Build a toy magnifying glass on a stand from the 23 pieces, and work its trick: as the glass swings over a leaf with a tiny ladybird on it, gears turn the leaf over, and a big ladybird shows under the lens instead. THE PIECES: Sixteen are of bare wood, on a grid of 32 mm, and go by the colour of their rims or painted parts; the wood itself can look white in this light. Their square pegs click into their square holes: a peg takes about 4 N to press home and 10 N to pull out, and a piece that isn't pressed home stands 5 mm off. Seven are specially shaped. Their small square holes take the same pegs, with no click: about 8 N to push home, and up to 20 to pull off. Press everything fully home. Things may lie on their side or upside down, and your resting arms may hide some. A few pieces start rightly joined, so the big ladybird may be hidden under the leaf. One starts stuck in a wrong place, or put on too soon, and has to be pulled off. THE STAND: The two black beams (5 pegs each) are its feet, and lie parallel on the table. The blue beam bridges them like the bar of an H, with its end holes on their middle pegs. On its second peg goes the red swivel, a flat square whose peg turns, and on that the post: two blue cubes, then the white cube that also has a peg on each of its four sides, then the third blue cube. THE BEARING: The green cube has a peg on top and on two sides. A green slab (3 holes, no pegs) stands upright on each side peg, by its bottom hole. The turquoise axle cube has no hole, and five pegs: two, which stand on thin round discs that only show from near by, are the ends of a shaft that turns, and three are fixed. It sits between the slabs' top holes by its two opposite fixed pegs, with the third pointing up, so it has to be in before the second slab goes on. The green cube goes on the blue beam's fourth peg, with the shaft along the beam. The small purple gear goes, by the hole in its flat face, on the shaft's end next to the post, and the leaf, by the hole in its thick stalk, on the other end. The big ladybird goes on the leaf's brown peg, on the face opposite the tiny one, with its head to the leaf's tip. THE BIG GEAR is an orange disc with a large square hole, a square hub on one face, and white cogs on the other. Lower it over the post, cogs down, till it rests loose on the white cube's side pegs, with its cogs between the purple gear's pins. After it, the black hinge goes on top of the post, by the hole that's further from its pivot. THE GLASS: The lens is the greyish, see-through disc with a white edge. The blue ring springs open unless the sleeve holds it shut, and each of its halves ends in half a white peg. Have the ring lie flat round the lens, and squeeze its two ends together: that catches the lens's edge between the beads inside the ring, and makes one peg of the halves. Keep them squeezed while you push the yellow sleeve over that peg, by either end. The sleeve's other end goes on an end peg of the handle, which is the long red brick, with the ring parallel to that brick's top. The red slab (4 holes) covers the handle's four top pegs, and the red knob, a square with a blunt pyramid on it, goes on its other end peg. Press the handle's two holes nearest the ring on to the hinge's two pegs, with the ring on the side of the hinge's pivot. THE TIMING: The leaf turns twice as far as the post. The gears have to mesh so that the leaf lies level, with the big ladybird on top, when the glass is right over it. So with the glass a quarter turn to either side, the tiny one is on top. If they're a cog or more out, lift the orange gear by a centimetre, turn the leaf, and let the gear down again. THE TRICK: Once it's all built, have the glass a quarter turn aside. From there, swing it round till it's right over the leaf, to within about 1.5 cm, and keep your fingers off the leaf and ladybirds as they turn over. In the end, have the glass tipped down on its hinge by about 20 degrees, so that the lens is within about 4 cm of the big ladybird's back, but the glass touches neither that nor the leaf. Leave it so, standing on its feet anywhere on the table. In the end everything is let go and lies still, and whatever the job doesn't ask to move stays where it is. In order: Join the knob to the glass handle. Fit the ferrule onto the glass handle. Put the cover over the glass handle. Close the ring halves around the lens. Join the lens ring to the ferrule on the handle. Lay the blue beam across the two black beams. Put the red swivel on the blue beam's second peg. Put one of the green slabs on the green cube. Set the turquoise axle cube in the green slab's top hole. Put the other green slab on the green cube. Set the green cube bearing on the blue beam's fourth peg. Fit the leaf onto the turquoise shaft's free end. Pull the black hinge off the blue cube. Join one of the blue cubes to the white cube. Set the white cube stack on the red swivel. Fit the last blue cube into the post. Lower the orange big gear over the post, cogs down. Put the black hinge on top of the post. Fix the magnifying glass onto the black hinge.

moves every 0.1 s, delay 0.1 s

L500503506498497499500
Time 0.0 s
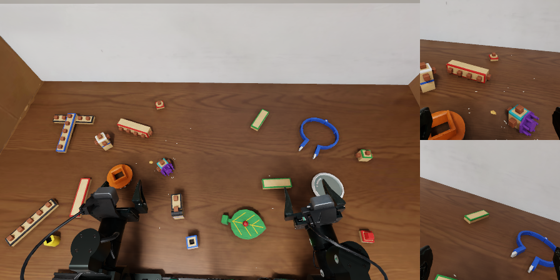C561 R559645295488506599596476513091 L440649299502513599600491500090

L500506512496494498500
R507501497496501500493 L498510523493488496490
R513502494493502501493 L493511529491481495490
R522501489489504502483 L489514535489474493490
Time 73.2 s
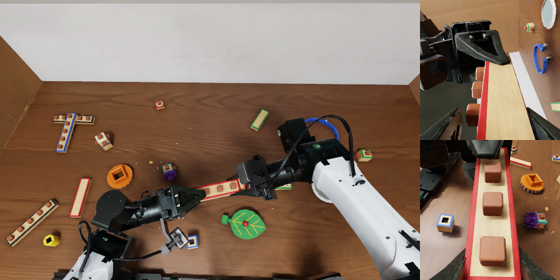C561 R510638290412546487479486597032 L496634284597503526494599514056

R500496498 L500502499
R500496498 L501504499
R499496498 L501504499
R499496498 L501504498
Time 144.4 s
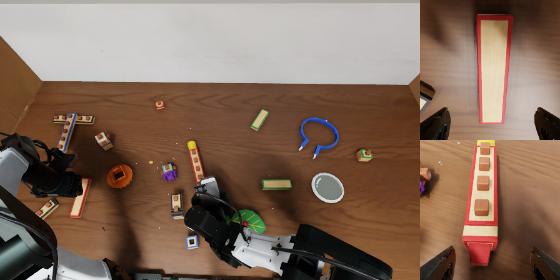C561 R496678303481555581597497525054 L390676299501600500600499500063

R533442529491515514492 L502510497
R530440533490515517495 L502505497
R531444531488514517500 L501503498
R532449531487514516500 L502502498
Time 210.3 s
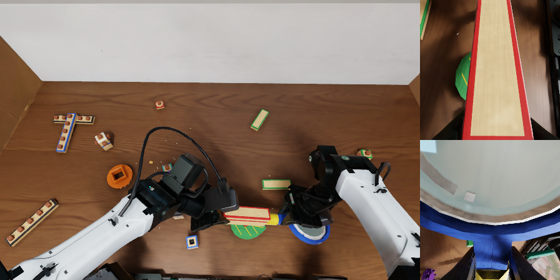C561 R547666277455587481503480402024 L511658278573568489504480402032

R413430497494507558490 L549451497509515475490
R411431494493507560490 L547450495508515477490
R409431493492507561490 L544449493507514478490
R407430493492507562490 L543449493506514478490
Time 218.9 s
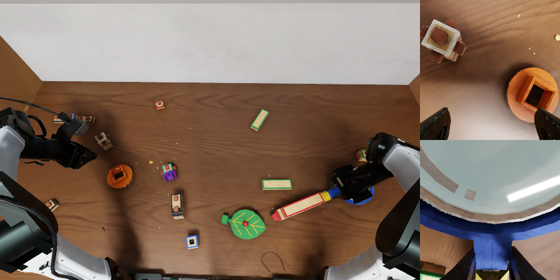C561 R594681299476597494535503406024 L401661329533587536587486453063

R499506492496499499490 L438514523494479507500
R499506493497499499490 L437514523495478507500
R500506494497499499490 L439515521494478507500
R500506494497499499490 L440515519494479507500
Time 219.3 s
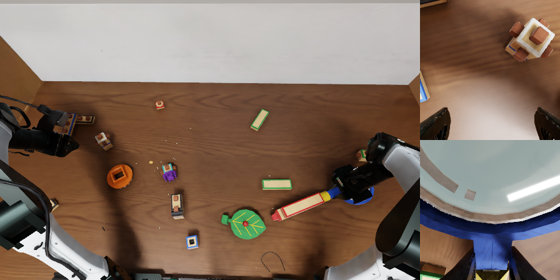C561 R594681299476597494535503406024 L381664338520590539595491470063

R500506494497499498490 L448514516494481506500
R501506494497499498490 L456514512494483505500
R502503495498499498490 L466507508496485504500
R504501497499500498490 L473501505497488504500
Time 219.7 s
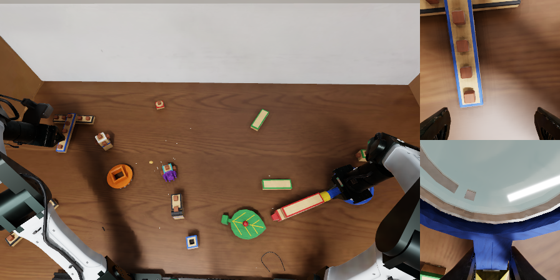C561 R594681299476597494535503406024 L365667346509591540599497486063

R504501497 L483500500497491503500
R504501497 L490503499497494502500
R503501497 L495507497496495501500
R503501497499499497490 L496509496496496501500
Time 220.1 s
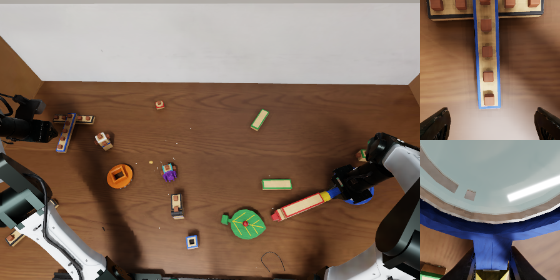C561 R594681299476597494535503406024 L361664348504591541600499491063

R503501497499499497490 L496510496496496501500
R504501497 L496509496496496501500
R504501497 L497509497496496501500
R503501497 L497509497496497501500
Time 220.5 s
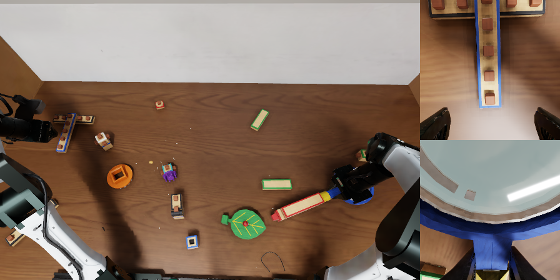C561 R594681299476597494535503406024 L360664348504591541600499492063

R503501497 L497509497497497500500
R503501497 L497509497497497500500
R504501497 L497509497497497500500
R504501497 L497509497497497500500
R503501497 L497509497497497500500
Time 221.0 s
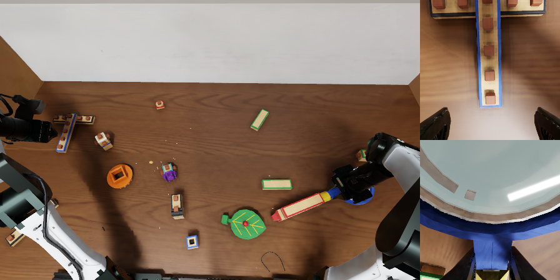C561 R594681299477597494535503406024 L360664348504591541600499492063

R502501498 L497508497497497501500
R502501498 L498506498497498501500
R501501497 L499504498
R501501497 L500503499
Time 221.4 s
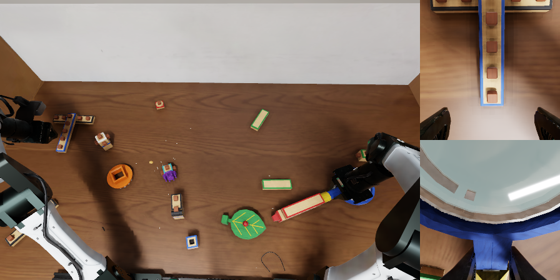C561 R594682298477597494535502406024 L360666347503592539600499494063

R501501497 L500502500
R500501497
R500501497
R500500497
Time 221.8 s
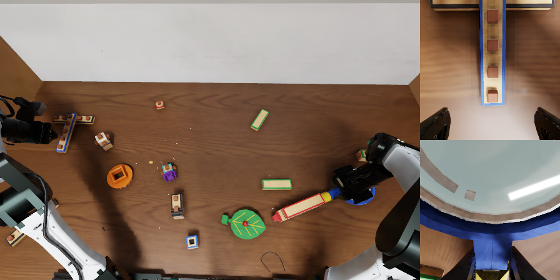C561 R594682298478597494535502406024 L359667347503592538600499495063

R500500497
R500501498
R500501498
R500500498
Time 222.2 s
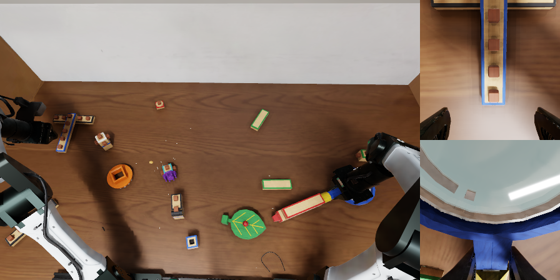C561 R594682298478597493535502406024 L359667347502592538600500495063

R500500497
R499502499
R499504500501500500490
R499507498
R499509495499500501490
R498508494
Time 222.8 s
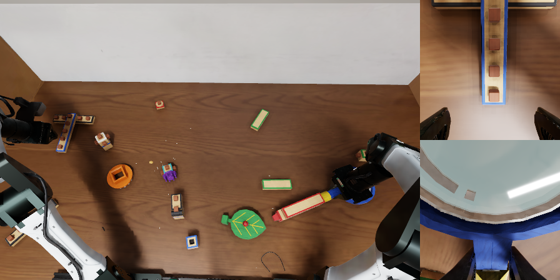C561 R595682299479598495535503407024 L359667347502593538600500495063

R498509494497499501490
R498512494497499501490
R498511493496500501490
R498509493497500501490
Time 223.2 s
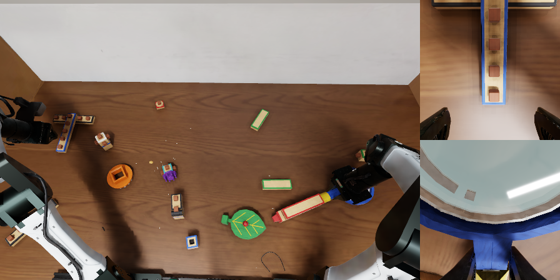C561 R595683299478597494536503407024 L359667347502593538600500495063

R498507494497500501490
R498507495497500501490
R498507495
R498506495
R498506495
R498506495
R498506495
R498506495
R498506495
R498506496
R499504497
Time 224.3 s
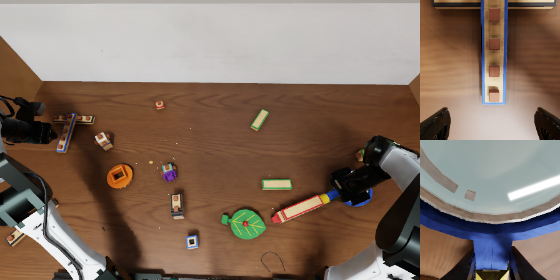C561 R594685298477597493536501407024 L359667347502593538600500495063

R500502499
hold
hold
R500501499500500500526
R500501499500500500526
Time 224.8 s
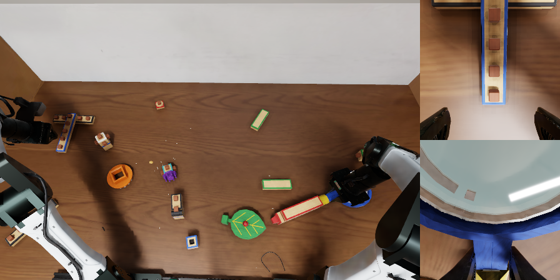C561 R594685297477597492536501407026 L359667347502593538600500495063

R500501499500500500520
hold
hold
hold
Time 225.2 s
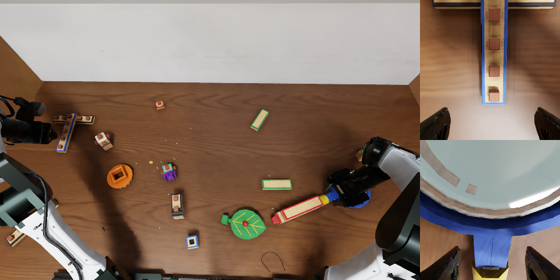C561 R594686297477597492536501407048 L359667347502593538600500495063

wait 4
R503488504502500499500 L500508503
R505477508504500498500 L500516506
R508468510505500498500 L502526510
R511460513506500497500 L505534511
R511466512506500497500 L507534507498500498500
R509476508504501498500 L506531502497500497500
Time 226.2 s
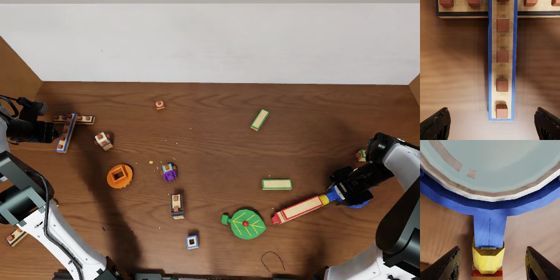C561 R594680297476597490537500407048 L358671351500591541600502495063

R506484505503501499500 L504521498497499498500
R506486506503501498500 L503514497
R506487508504500498500 L503511497
R506487508504500498500 L503510497
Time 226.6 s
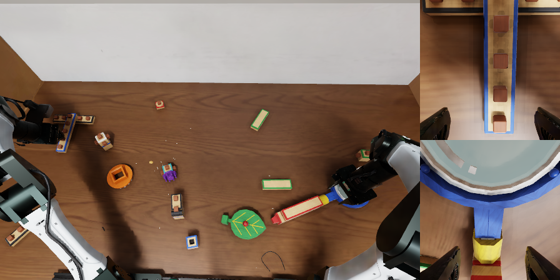C561 R594678297476596490537499407048 L358675351501592540600501495063

R506487508504501498500 L503510497
R506488507504501498500 L503510497
R506488508504501498500 L503510497
R506488507504501498500 L503510497
R506488507504501498500 L503510497
R506488507504501498500 L503510497
R506488507504501498500 L503509497
R506488507504501498500 L503506498
R505489507503501498500 L502503500
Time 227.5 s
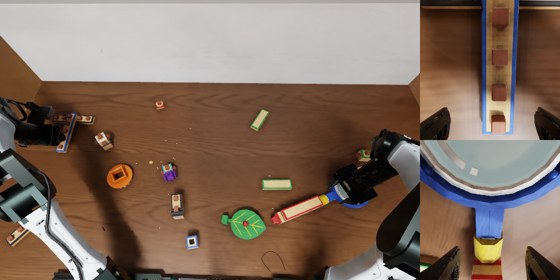C561 R595678297476597491536500407048 L359677351501592538600500496063

R503491505503500498500 L501501501
R501495503
R500497501
R500498501
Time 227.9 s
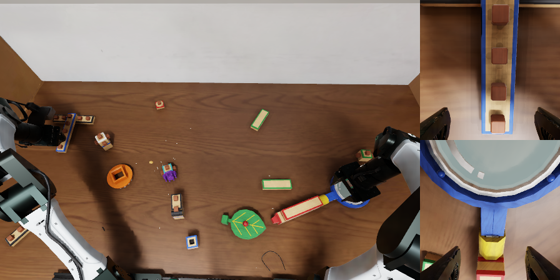C561 R596676298477597493536502407048 L359678350501592538600500496063

R500498501
R500498501
R500498501
R500498501
R500498501
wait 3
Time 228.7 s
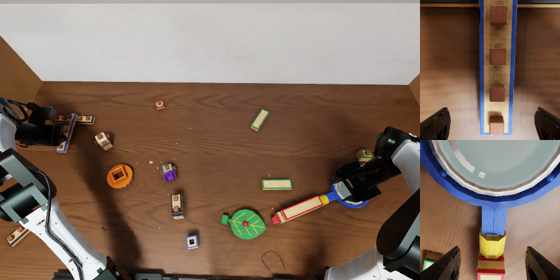C561 R596675298478597493536502407048 L359678351502593538600500496063

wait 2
L501506502
L502511505
L504517506499500499495
L505520504498500498495
